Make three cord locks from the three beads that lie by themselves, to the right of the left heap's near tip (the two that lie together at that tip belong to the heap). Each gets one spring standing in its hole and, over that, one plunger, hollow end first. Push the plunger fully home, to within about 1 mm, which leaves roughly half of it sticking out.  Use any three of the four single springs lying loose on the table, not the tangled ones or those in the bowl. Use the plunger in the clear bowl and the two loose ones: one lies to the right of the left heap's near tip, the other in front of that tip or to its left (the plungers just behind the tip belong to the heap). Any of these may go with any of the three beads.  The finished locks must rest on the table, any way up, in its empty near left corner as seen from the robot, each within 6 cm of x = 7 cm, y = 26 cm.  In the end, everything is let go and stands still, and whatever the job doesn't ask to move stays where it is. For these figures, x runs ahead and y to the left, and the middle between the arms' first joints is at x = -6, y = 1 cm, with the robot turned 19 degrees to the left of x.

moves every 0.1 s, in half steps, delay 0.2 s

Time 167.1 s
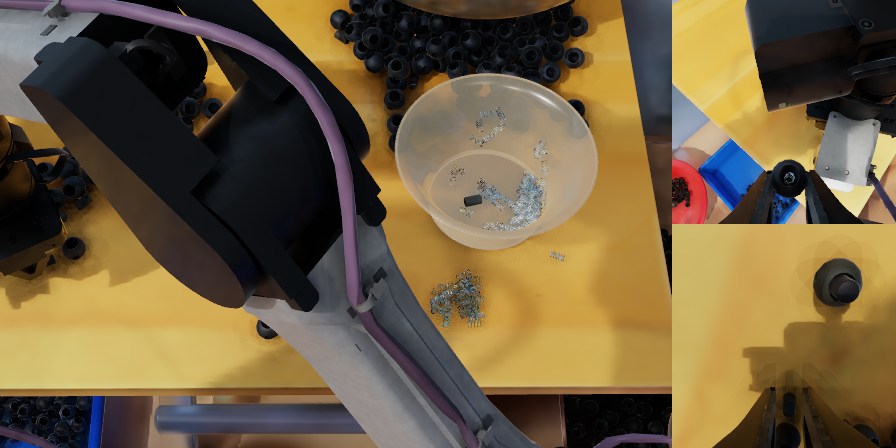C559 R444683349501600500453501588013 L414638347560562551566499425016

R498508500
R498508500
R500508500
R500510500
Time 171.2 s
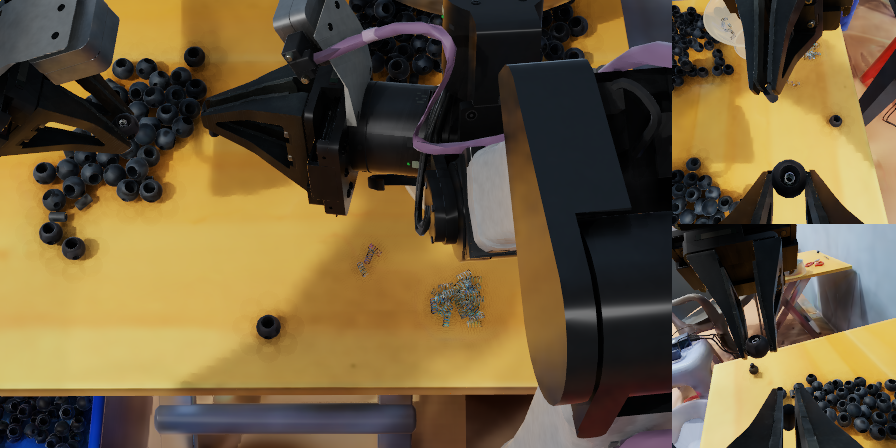C559 R481647357402511518520515597006 L468648353577563497496500400016

R475456493525494508495 L503498506497496494490
R497462507521502505495 L503498504497496494490
R501468508517504504495 L503498504497496494490
R501472508515504504495 L503498504497496496490
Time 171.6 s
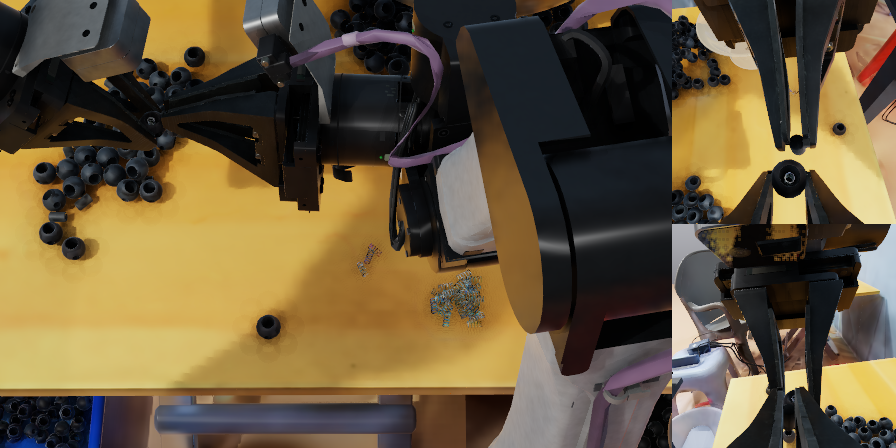C559 R476643354400502507507509599006 L472649354577563494491501400016

R501472508515504504495 L504498501
R501474508514502502495
R501480506512502502495
R501484504508502501495
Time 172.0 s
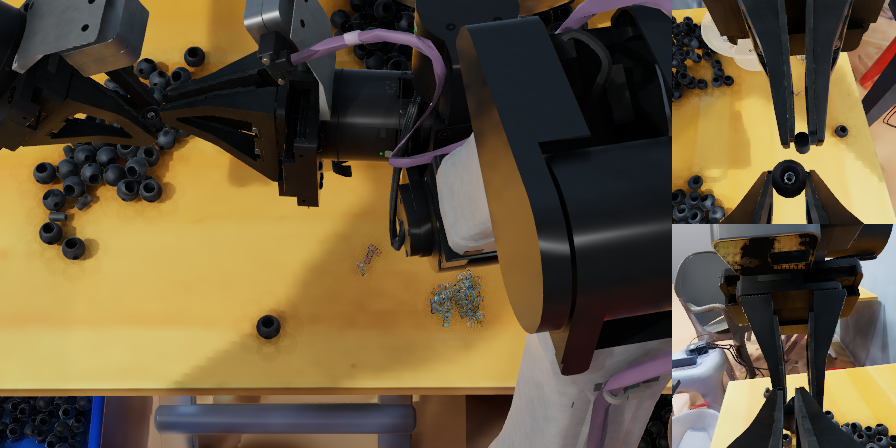C559 R475641354400501507507506600006 L472648355578562495493500400016

R500494502 L500504498
L498504498
L498504498
L498504498
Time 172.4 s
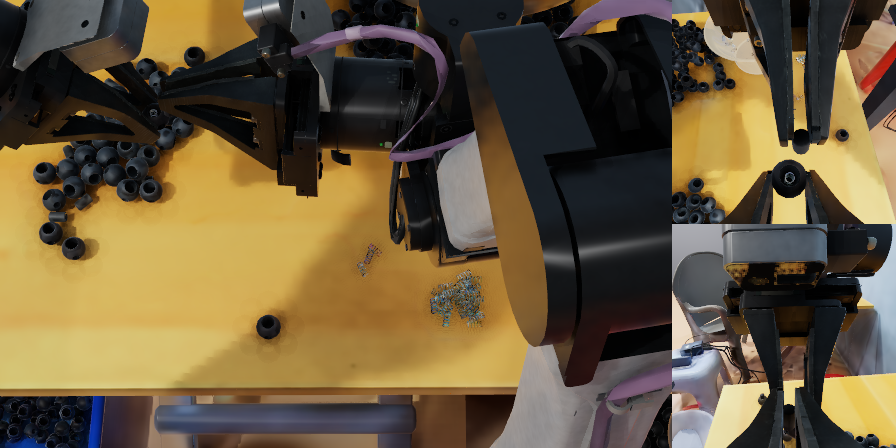C559 R475638355400499507507501600006 L473648355579561495493500400016

L500504498
L498504498
L498504498
L498504498
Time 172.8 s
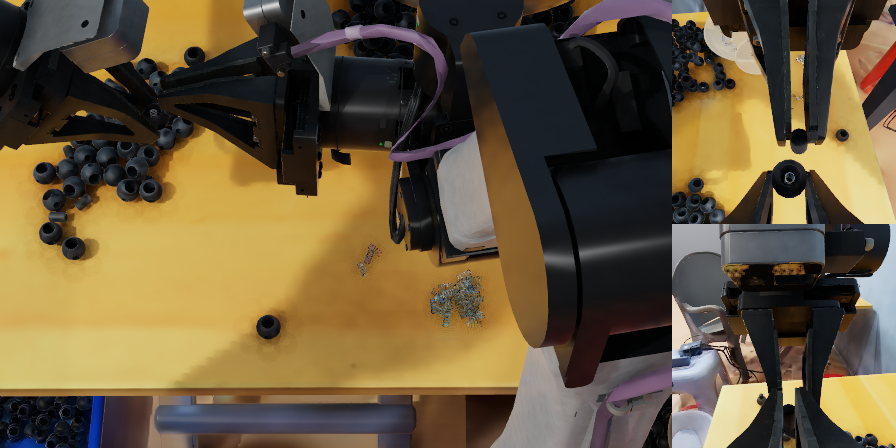C559 R475639355400500507507502600006 L473648355579561495493500400016

hold
hold
hold
hold
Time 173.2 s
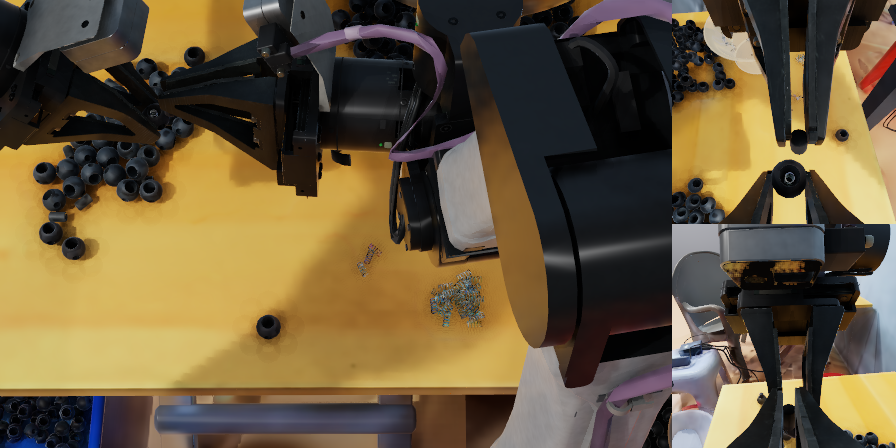C559 R475639355400500507507502600006 L473648355579561495493500400016

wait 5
R494502501
R490502501
R486504504
R484506502
